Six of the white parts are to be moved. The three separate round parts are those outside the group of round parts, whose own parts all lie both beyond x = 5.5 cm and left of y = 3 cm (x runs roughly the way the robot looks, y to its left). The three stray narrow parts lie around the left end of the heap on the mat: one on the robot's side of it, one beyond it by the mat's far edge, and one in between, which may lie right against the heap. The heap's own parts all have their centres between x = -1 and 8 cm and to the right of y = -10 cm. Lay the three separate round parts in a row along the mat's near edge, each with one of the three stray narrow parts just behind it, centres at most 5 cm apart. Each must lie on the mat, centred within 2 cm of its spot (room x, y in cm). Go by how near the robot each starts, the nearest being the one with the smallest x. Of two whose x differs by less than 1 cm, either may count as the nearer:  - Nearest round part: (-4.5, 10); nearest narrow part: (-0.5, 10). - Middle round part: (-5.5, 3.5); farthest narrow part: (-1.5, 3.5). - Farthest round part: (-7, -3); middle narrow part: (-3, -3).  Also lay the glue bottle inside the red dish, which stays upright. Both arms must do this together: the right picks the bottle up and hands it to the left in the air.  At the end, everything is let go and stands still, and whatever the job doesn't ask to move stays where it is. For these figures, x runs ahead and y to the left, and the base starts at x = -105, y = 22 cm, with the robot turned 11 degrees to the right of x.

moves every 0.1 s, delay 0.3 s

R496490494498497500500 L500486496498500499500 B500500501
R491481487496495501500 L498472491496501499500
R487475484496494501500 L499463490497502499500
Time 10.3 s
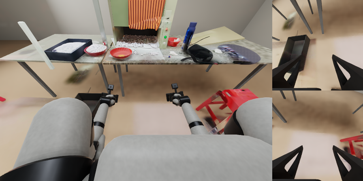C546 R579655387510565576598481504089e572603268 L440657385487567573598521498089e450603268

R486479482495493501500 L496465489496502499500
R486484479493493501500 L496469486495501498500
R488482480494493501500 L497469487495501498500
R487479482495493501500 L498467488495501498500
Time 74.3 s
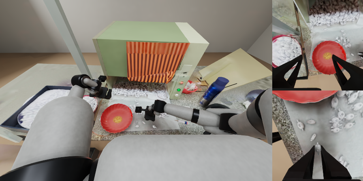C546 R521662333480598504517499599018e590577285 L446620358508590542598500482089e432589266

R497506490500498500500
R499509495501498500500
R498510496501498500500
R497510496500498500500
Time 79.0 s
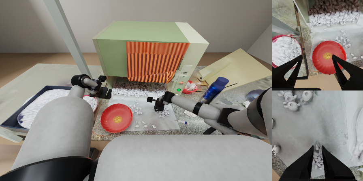C546 R544667357481598508534499594025e589575288 L446620358508590542598500482089e432589266

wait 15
R500503500
R500507500
R499509499
R498508498
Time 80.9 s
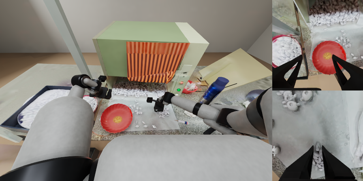C546 R543668357481598508534499594025e589576288 L446620358508590542598500482089e432589266

R498504499
R499501500
R500500501500501500483
R500500500500501500483
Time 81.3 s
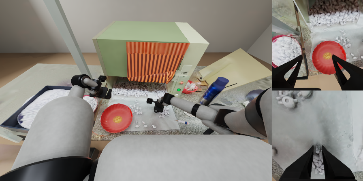C546 R543671357481598507534500594025e587577288 L446620358508590542598500482089e432589266

R500500500500500500493
hold
hold
hold
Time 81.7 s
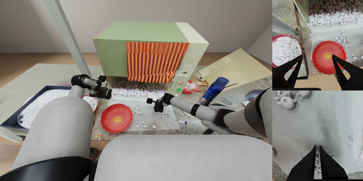C546 R543671357481598508535499594011e587577288 L446620358508590542598500482089e432589266

R500495499500500500504
R500491499
R500481499
R502473500
R504481500
R504489503
R503496499
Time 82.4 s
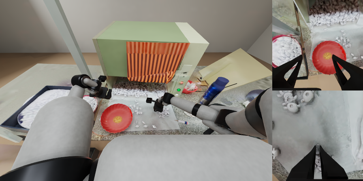C546 R542668356480598508535500594011e588576288 L446620358508590542598500482089e432589266

R502497498
R501497498
R501498499
R501498499
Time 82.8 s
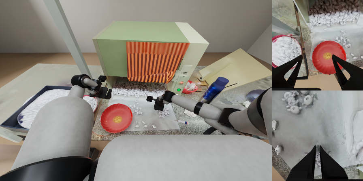C546 R543664357481598509535498594011e590575288 L446620358508590542598500482089e432589266

R501498500
R501498501
R501498501
R500498501
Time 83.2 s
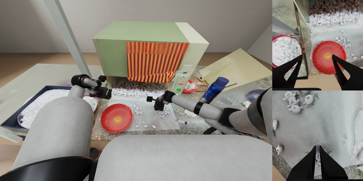C546 R543665357481598508535499594011e590574288 L446620358508590542598500482089e432589266

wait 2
R494498486500499500500
R487498472500498500500
R489500476
R492504474499499500500
R491502469499499499500
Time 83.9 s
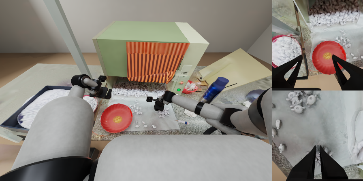C546 R541663354481598508533499594011e591574287 L446620358508590542598500482089e432589266

R487501467499498500500
R487504471500498501500
R493506477
R493506478499499500500
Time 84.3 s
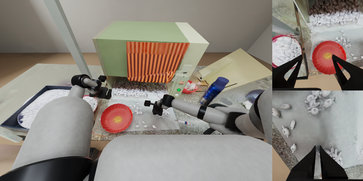C546 R538662346481598508531498595011e594575284 L446620358508590542598500482089e432589266

R494504483
R497507491500499500500
R499510495
R498511495500499500500
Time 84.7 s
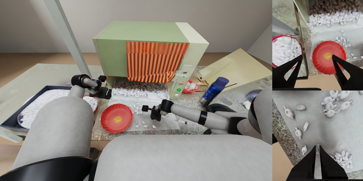C546 R532664335480598507529499596011e595577280 L446620358508590542598500482089e432589266

R498510497
R495508498501498501500
R495507498
R497508497
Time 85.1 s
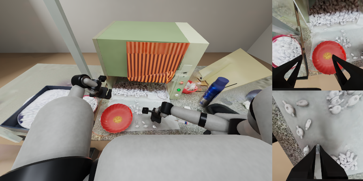C546 R533667333481598506528500596011e595578280 L446620358508590542598500482089e432589266

R497508498
R496505499500500501514
R496502500500500501511
R497501500500500501508
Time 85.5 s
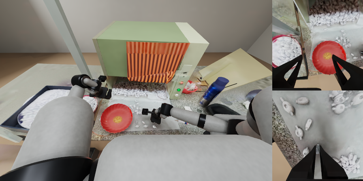C546 R533669333481598506527500596011e594578279 L446620358508590542598500482089e432589266

R498501500
R498501500
R498501501
R498501500
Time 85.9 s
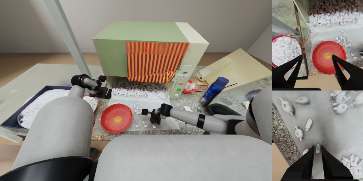C546 R533670332481598505527500596021e594579279 L446620358508590542598500482089e432589266

hold
hold
hold
hold
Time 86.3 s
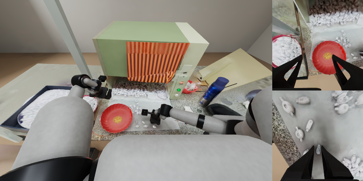C546 R532671332480598505527500596022e594579279 L446620358508590542598500482089e432589266

R501479501
R503459500
R518463500
R536480502501500497500
R546492498499500496500
R527494497
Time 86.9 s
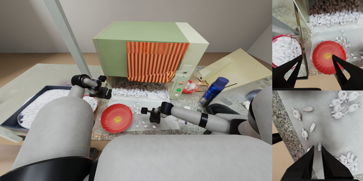C546 R531662332478597506526500596022e597576279 L446620358508590542598500482089e432589266

R523494500500500499525
R529494502501500500525
R540495500500500499514
R532498498
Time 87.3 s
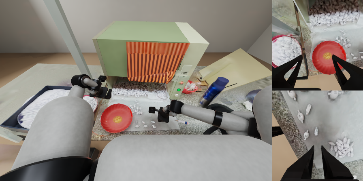C546 R545660331482598505527500596027e605569276 L446620358508590542598500482089e432589266

R527497497
R530496499499500499500
R541497499
R529497498
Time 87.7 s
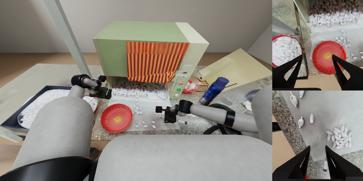C546 R556659331483598506526499596045e610563273 L446620358508590542598500482089e432589266

R531498499
R534498498
R543499497499501498500
R532500495499501497500
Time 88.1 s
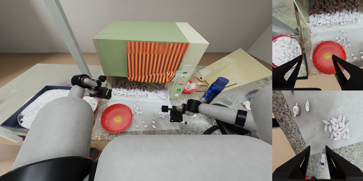C546 R567658332483598506526499597045e614558270 L446620358508590542598500482089e432589266

R528500495
R532499497
R539499497498501498500
R532499496498502498500
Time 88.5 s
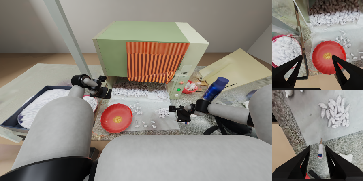C546 R579658331486599506526498596045e616553268 L446620358508590542598500482089e432589266

R521501497
R518503497499500499500
R520504496
R516502497
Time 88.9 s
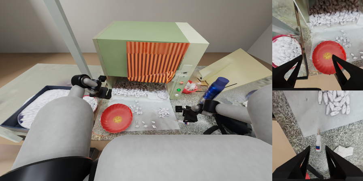C546 R591658331486599505526498597045e618550266 L446620358508590542598500482089e432589266

R513501498
R510500498
R505502498
R503504499
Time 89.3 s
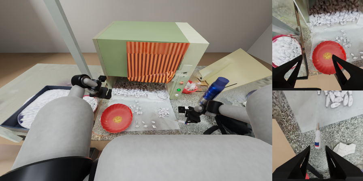C546 R596659331486599505526499596045e618550265 L446620358508590542598500482089e432589266

R502506499
R500507499
R498506499
R499503500
